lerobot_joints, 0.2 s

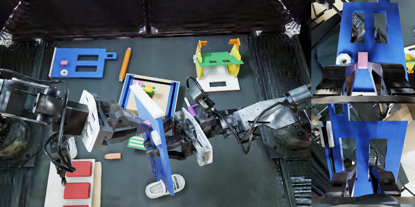R joints 12 -11 40 -2 -34 38, -113 -11 327, -25 97 8, -77 -24 59, 19. L joints -15 -13 2 14 46 116, -87 12 394, -5 -82 -58, 71 37 -59, 14. Camera -231 -17 837, 39 0 -92, -3 -100 -1
{"right_j1.pos": 12.4, "right_j2.pos": -11.4, "right_j3.pos": 39.9, "right_j4.pos": -2.5, "right_j5.pos": -34.0, "right_j6.pos": 38.1, "right_grip.pos": 32, "left_j1.pos": -15.0, "left_j2.pos": -12.5, "left_j3.pos": 2.4, "left_j4.pos": 13.7, "left_j5.pos": 46.4, "left_j6.pos": 116.3, "left_grip.pos": 22}

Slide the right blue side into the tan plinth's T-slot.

{"right_j1.pos": 12.4, "right_j2.pos": -11.4, "right_j3.pos": 39.9, "right_j4.pos": -2.5, "right_j5.pos": -34.0, "right_j6.pos": 38.1, "right_grip.pos": 66, "left_j1.pos": -15.1, "left_j2.pos": -12.3, "left_j3.pos": 2.3, "left_j4.pos": 13.8, "left_j5.pos": 46.2, "left_j6.pos": 116.2, "left_grip.pos": 0}
